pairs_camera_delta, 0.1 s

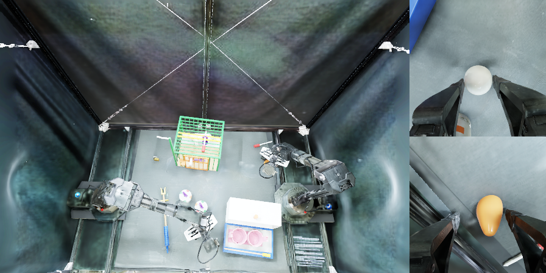R 363 145 1289, -2 44 90, -86 -47 21, 57. L -8 454 1107, 11 60 79, -86 46 -22, 37. Camera 1234, 2 -44 -90

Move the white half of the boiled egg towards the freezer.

R: position x=+0 y=+0 z=+0 rotation rx=-0.1 ry=+0.0 rz=-0.1 grip=+1 | L: position x=+6 y=+10 z=+0 rotation rx=-1.0 ry=+1.6 rz=+0.9 grip=-5
